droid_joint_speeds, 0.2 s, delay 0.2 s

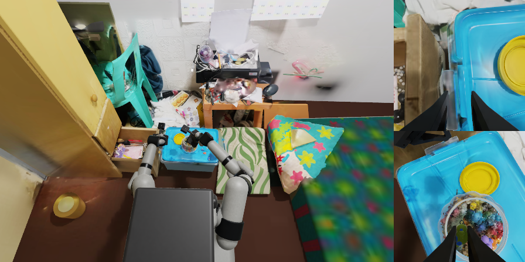R joints -26 17 -39 -97 0 56 -38, 519 40 143, 27 52 -81, 89 -45 1, 12. L joints -12 17 -8 -88 22 58 3, 572 220 70, 56 -5 -83, -11 -99 -1, 24. Camera -166 -32 1327, 54 1 -84, 3 -100 0

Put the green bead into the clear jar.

[0.03, 0.01, 0.02, 0.01, 0.01, -0.07, 0.00, 0.70, 0.00, 0.00, 0.00, -0.01, 0.00, 0.01, 0.00, 0.73]
